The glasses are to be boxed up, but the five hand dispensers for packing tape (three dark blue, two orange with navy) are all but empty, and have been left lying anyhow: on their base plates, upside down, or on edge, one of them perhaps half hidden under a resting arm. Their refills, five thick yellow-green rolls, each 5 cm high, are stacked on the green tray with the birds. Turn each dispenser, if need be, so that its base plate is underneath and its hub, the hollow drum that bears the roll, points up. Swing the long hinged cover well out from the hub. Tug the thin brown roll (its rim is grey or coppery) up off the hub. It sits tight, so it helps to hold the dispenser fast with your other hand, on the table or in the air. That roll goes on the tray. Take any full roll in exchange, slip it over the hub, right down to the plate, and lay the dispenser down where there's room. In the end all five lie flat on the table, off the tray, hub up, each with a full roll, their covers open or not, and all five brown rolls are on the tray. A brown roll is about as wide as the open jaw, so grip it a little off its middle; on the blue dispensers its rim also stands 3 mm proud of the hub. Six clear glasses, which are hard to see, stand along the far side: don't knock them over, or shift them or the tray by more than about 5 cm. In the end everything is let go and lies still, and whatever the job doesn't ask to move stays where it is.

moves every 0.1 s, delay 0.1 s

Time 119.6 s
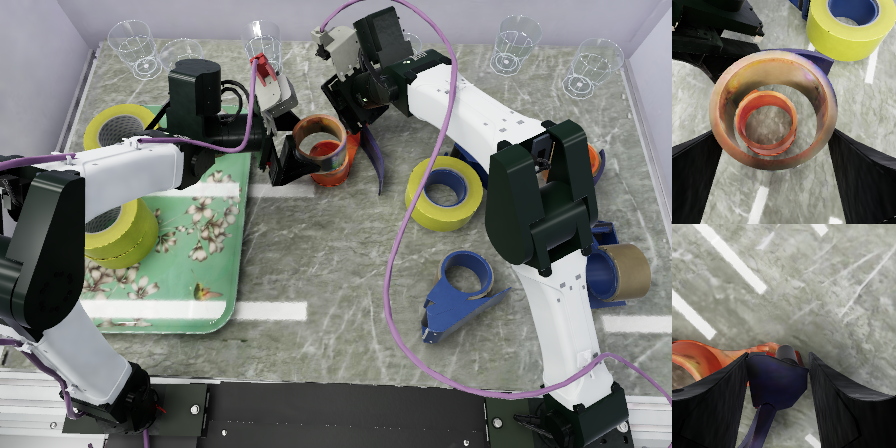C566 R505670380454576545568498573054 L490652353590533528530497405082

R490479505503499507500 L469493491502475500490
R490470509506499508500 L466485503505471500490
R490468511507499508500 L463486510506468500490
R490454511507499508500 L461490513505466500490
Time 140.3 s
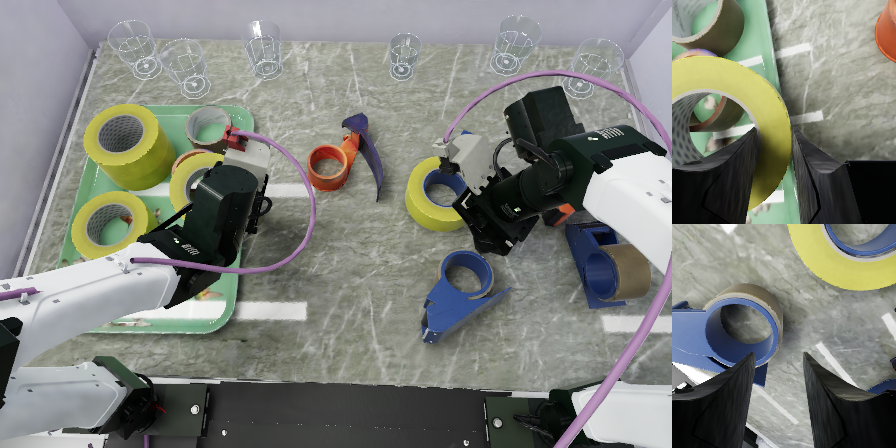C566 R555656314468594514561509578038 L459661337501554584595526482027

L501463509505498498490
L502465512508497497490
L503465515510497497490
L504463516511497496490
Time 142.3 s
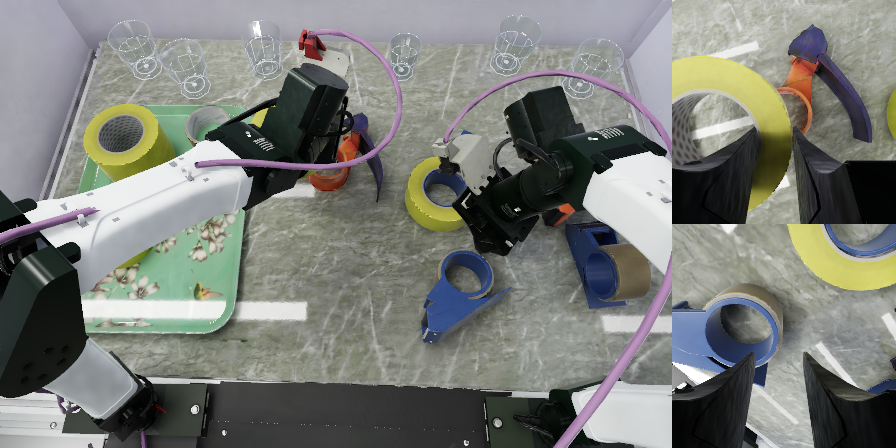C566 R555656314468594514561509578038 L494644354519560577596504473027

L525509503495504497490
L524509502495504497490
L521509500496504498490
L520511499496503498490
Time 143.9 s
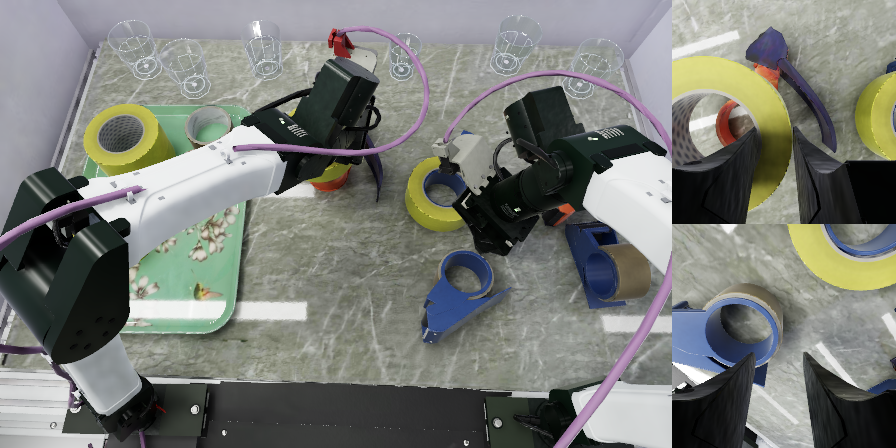C566 R555656314468594514561509578038 L505648355525565572595498469027

L502496502
L501496503
L500496503
L499498502
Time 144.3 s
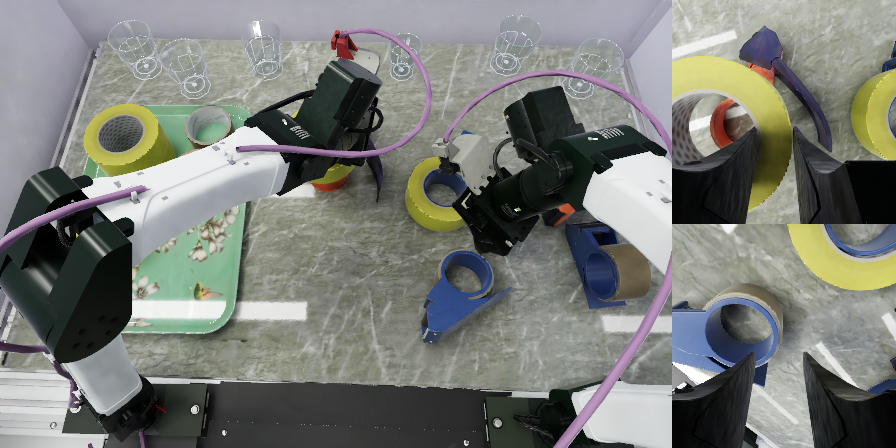C566 R555656314468594514561509578038 L506648355526565572595497469027

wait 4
L499501496
L500501494
L500502491499500501490
L499502489
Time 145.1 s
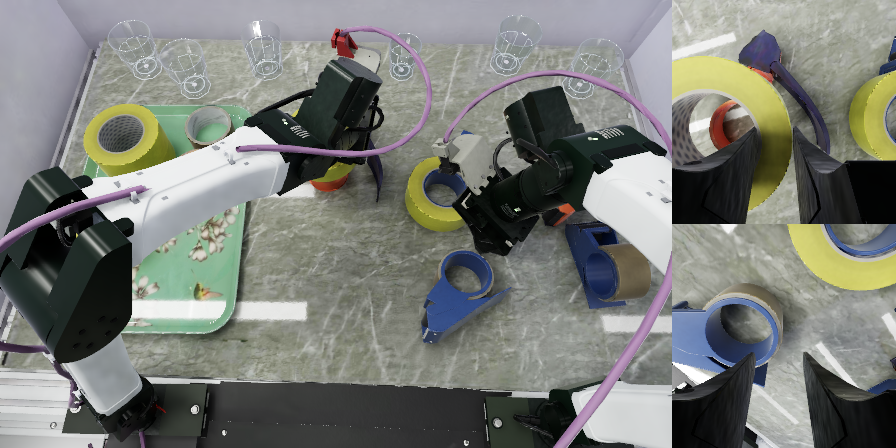C566 R555656314468594514561509578038 L506648355526564572595496469027

L498506490
L496509492
L493509493
L492512494
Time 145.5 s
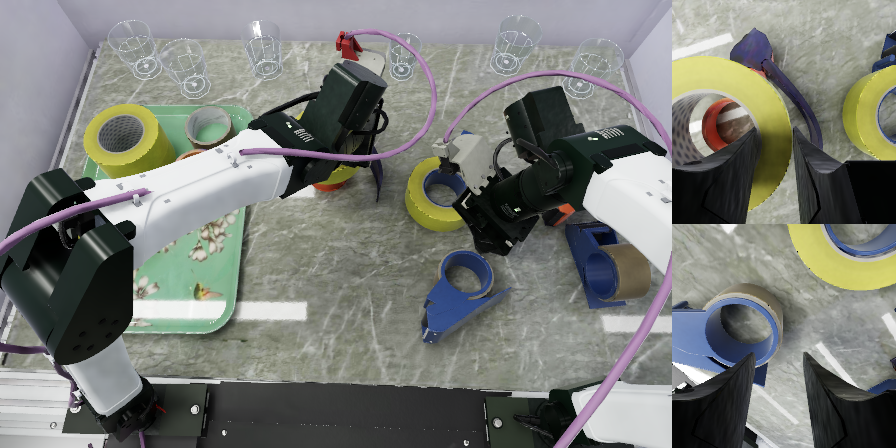C566 R555656314468594514561509578038 L508648354527564572595496468027

L491516494498499502490
L492515494
L492516494
L493518494
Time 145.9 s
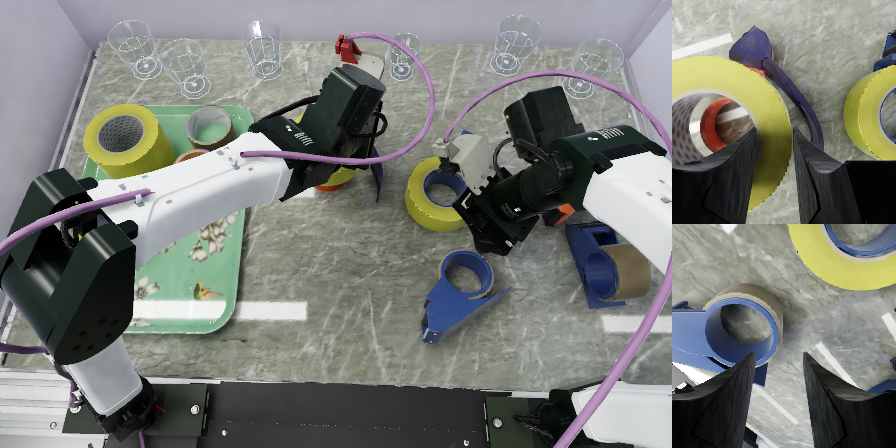C566 R555656314468594514561509578038 L508649354528564572595496468027

L493518494498499502490
L493520493498499503490
L493521494498499503490
L493521494498499503490
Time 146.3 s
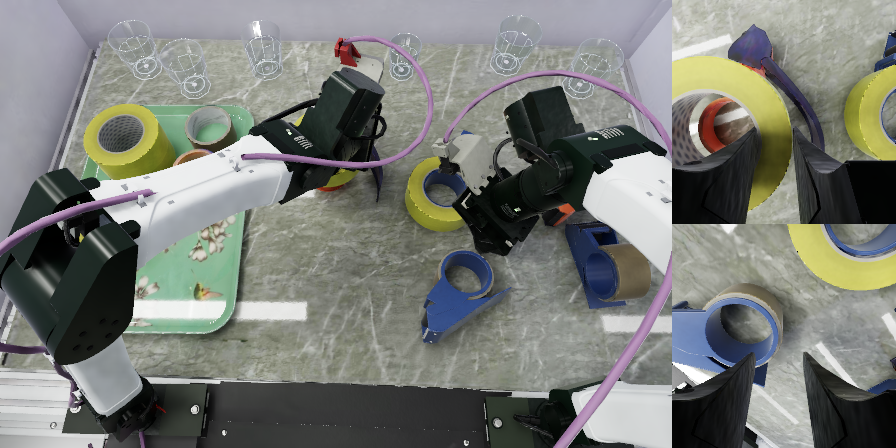C566 R555656314468594514561509578038 L508650354528563572595495468027

L492523494498499503490
L492525494497499503490
L492525494497499503490
L493525496496499504490
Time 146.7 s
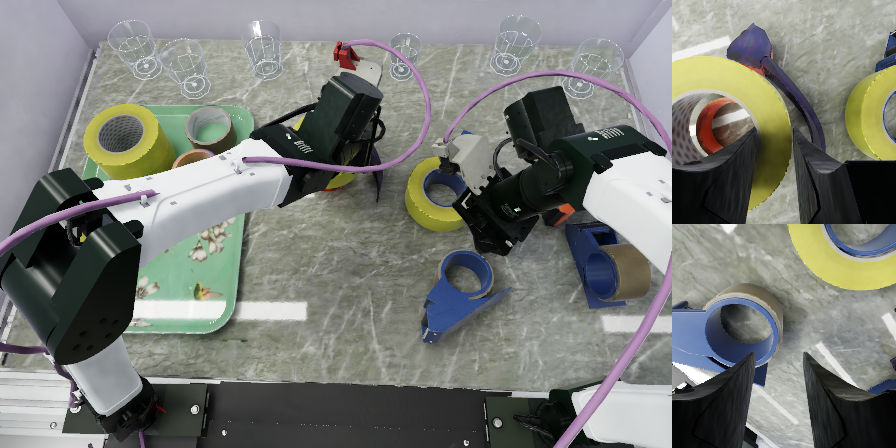C566 R555656314468594514561509578038 L508651354528563573594495468027

L495525498496499504490
L495523497496499504490
L496521499496499504490
L496516502497499503490
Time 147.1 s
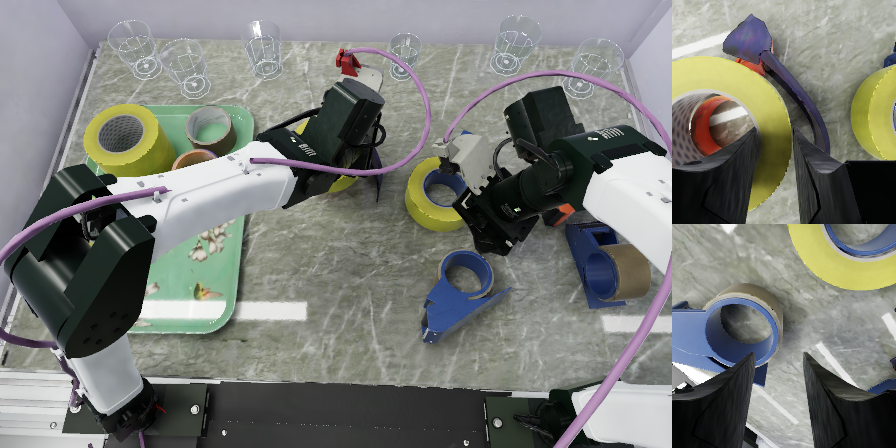C566 R555656314468594514561509578038 L508655354527564572595496468027

L496516502496499504490
L497519501495499504490
L496522499494499505490
L494522497493499505490
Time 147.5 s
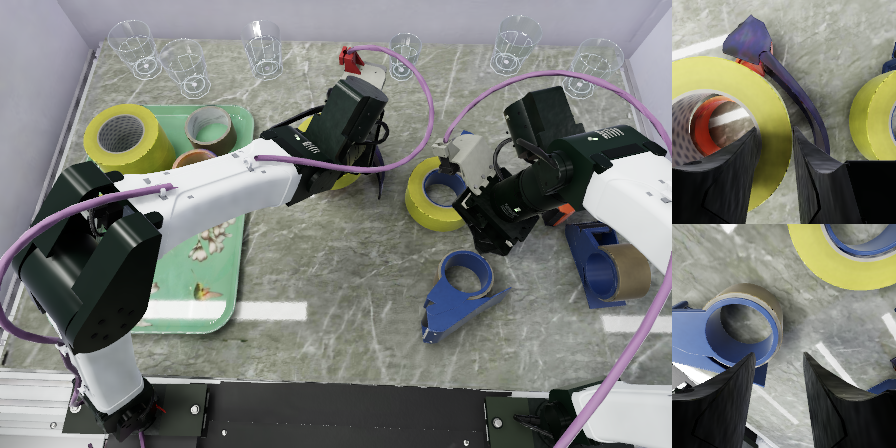C566 R555656314468594514561509578038 L509655356527564572595496468027

L493526495492499505490
L492529494491499506490
L492529493491500506490
L491532493490500507490
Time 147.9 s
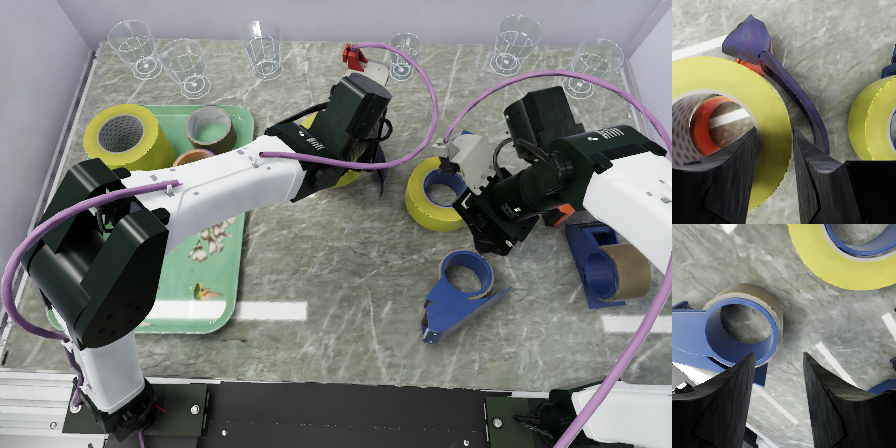C566 R555656314468594514561509578038 L510655357527564572595496468027

L491534492489500507490
L490534491489500507490
L489534489489500506490
L488534488489500506490
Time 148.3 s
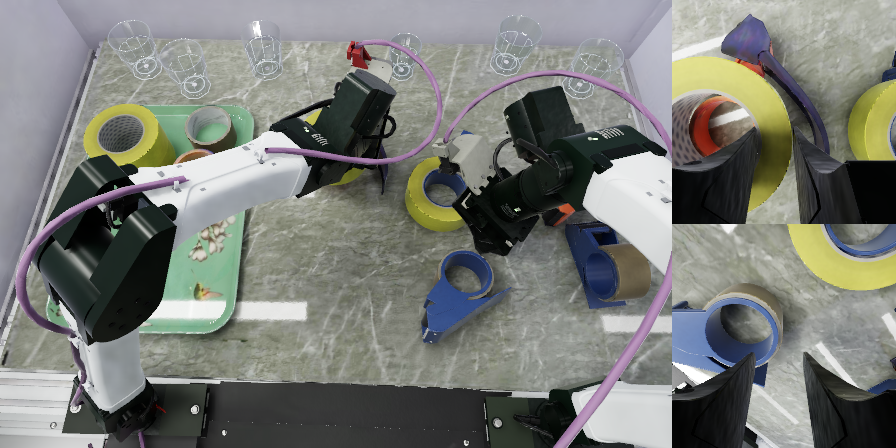C566 R555656314468594514561509578038 L511655358526564572595497468027

L488533488490500506490
L488533488490500506490
L488533488490500506490
L488533488490500506490
L488532488490499506490
L488532488490499506490
L500500500500500500490
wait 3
L497494494
L493486489
L490480485
L487474481
L485470480
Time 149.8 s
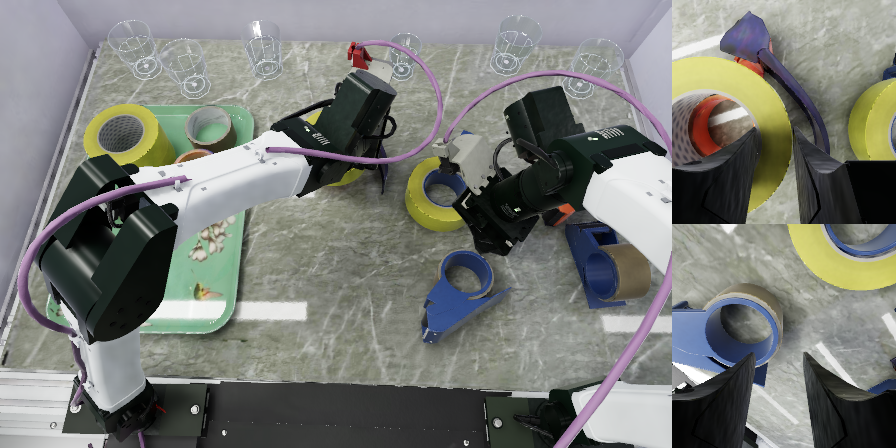C566 R555656314468594514561509578038 L511656357526566571595498468027

L486463482
L490464488504500498490
L494468493504499498490
L496474495504500498490
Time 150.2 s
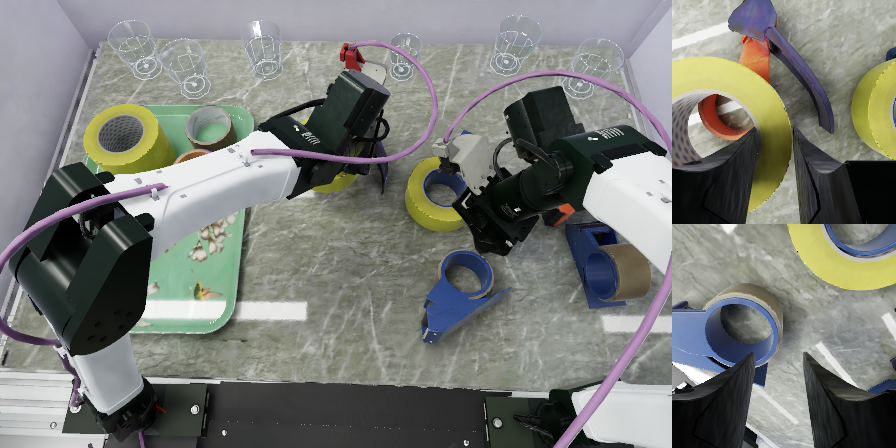C566 R555656314468594514561509578038 L508653353525568569595498468027

L496478495504499499490
L497477497504500498490
L497476498505499498490
L497477498505499498490
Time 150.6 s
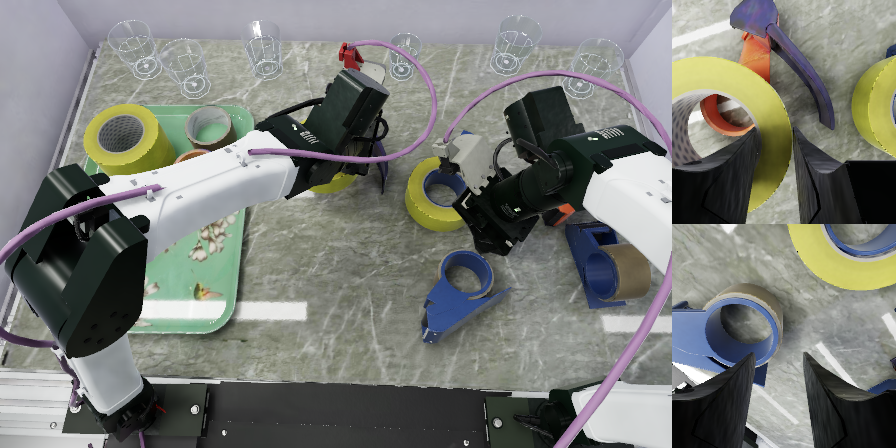C566 R555656314468594514561509578038 L507653353525569568595498468027

L498480498505500498490
L498488500503499500490
L497498502
L499505503
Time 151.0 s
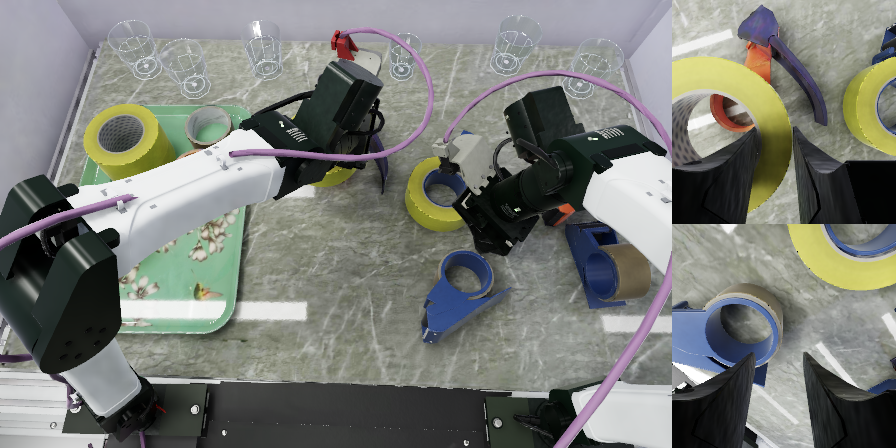C566 R555656314468594514561509578038 L506646352527565571595496468027

L499507502
L500507502
L500506501
L501506501
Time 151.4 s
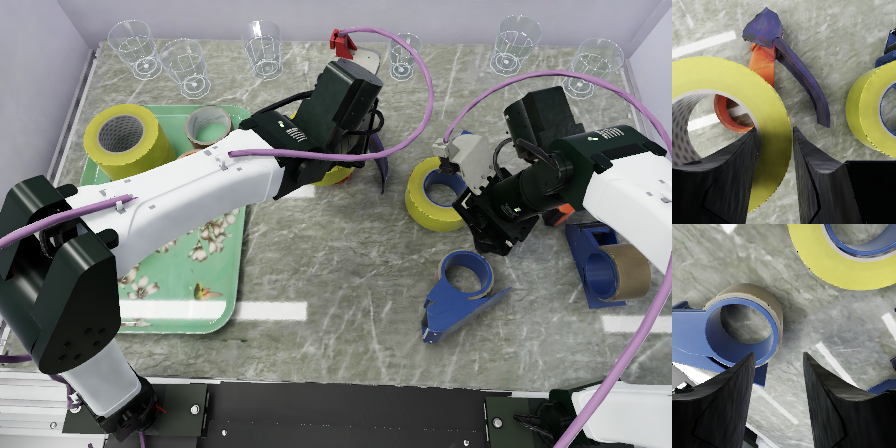C566 R555656314468594514561509578038 L506645352526565572595497469027

L501506501
L501506501
L501505501
L501502501
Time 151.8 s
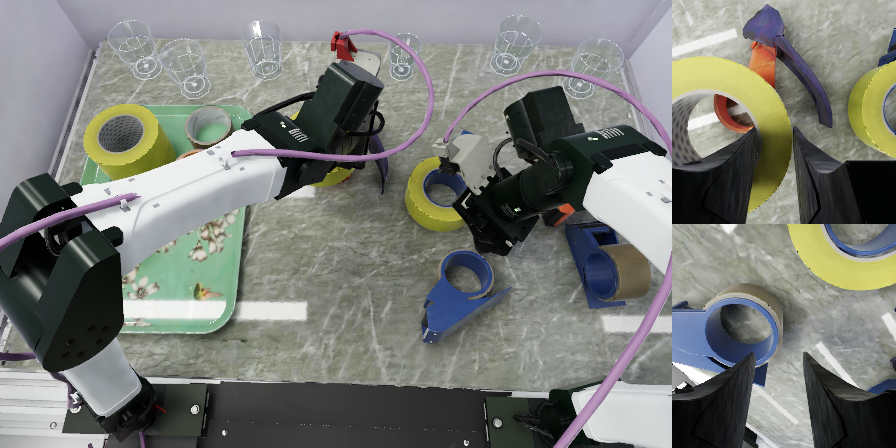C566 R555656314468594514561509578038 L506647353525566571595497469027

L501498501
L501496501
L501496501
L501496501
L501496501
L501496501
L504495504502501498490
L506494506502501497490
L508493509502500496490
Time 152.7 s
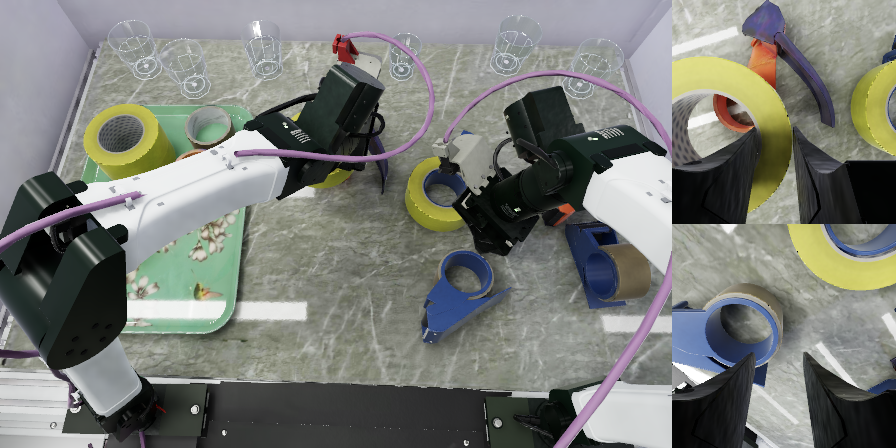C566 R555656314468594514561509578038 L506648353524566571595498469027

L509493509503501495490
L510495509503501495490
L510497508502501495490
L511497509502501495490
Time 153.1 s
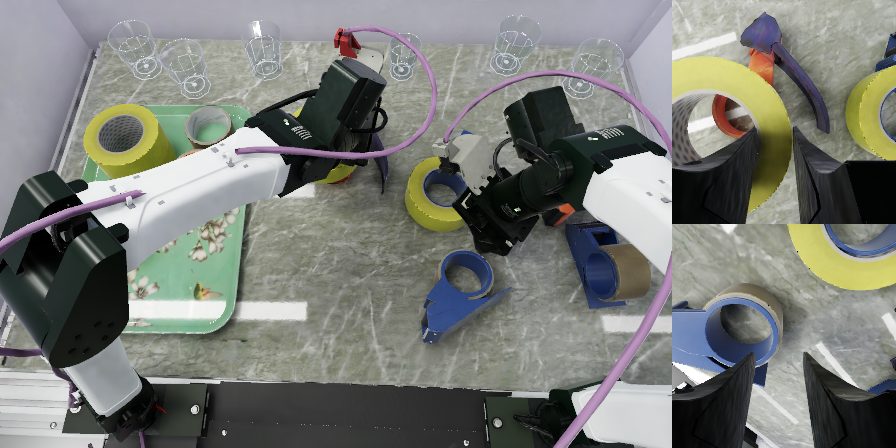C566 R555656314468594514561509578038 L507646354526564572595497469027

L510497508502501495490
L509496507502501495490
L508496506502501495490
L507496505501501495490
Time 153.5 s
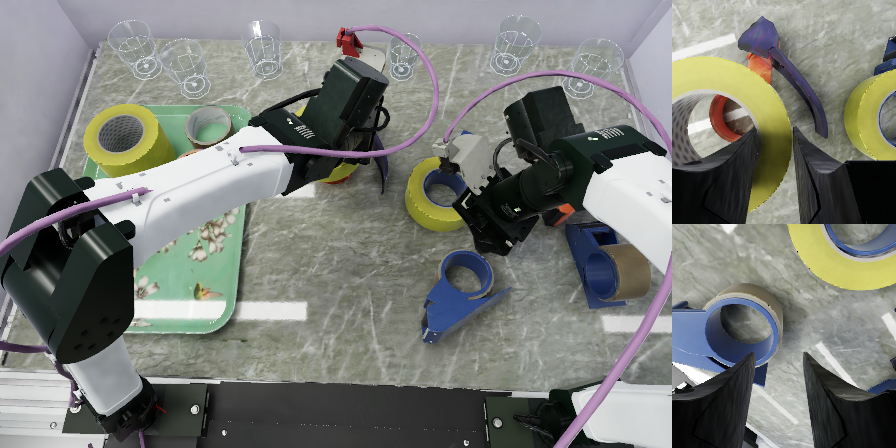C566 R555656314468594514561509578038 L508647355526564572595497469027

L507496505501501496490
L507496505501501496490
L506497504501501496490
L504497503501500497490
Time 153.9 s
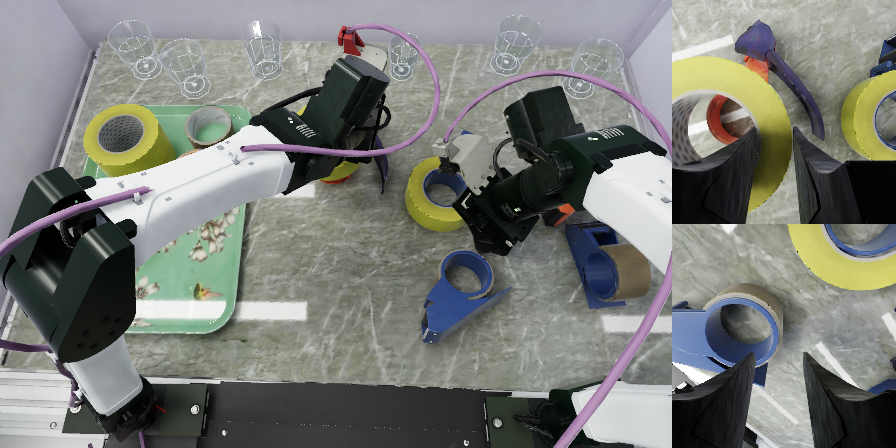C566 R555656314468594514561509578038 L509646355528563572595496468027

L501499502
hold
hold
L498501500
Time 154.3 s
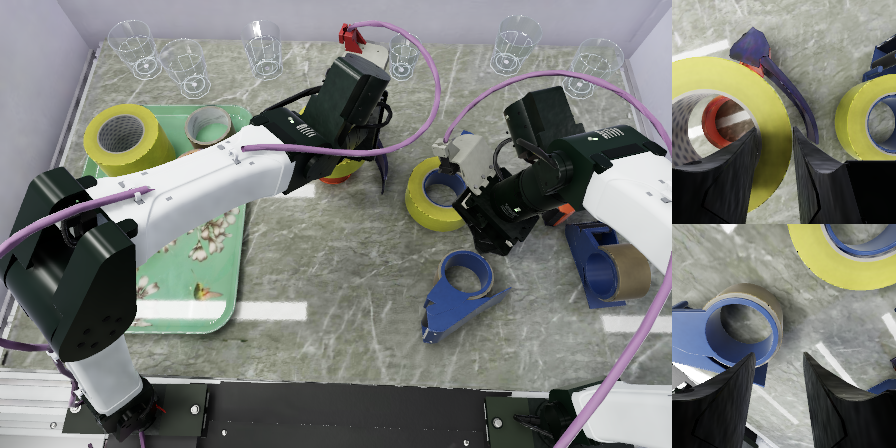C566 R555656314468594514561509578038 L510645356529562573594494467027

L498501500
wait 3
L498503499
L497505499
L496507499499500501490
L495509499498500502490
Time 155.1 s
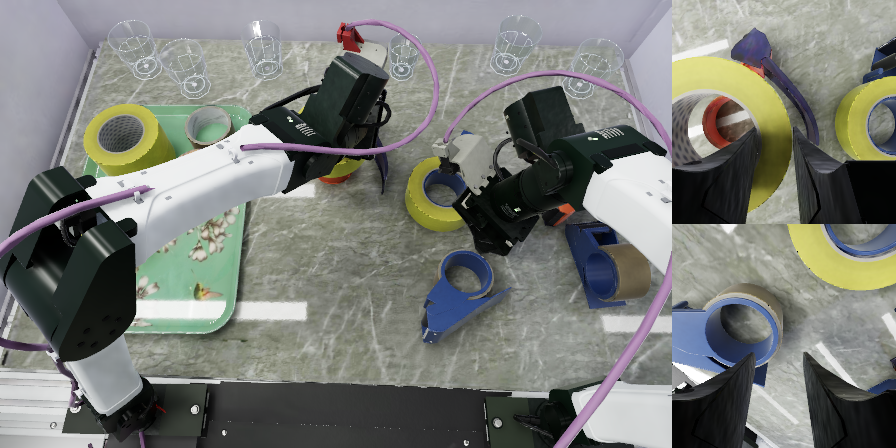C566 R555656314468594514561509578038 L510645356529562573594493468027

L495513498
L496516497
L497517497
L498518496
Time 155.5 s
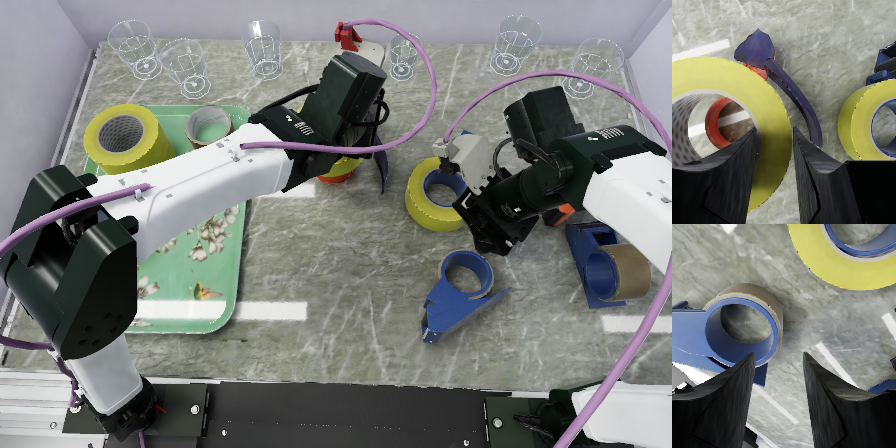C566 R555656314468594514561509578038 L509646357529562573595493469027

L497520496
L496521495498501502490
L496523494498501502490
L496524494498501502490
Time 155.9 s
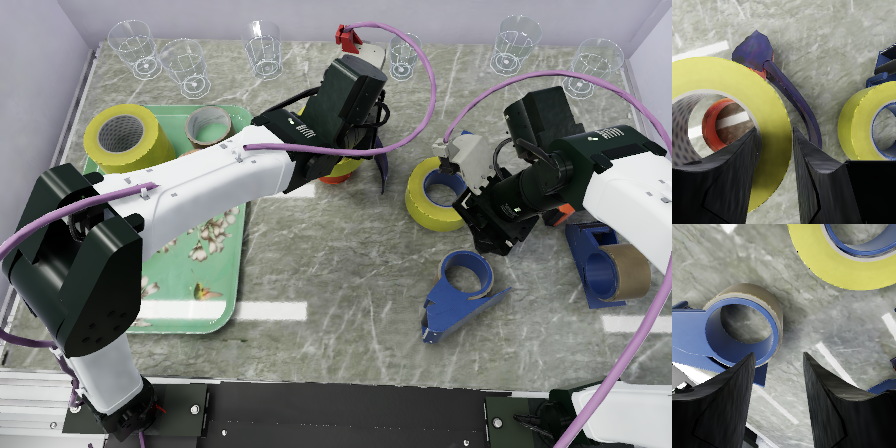C566 R555656314468594514561509578038 L510647358529561573595493468027

L496522494498501502490
L496522495498501502490
L497521495498501502490
L496520495498501502490
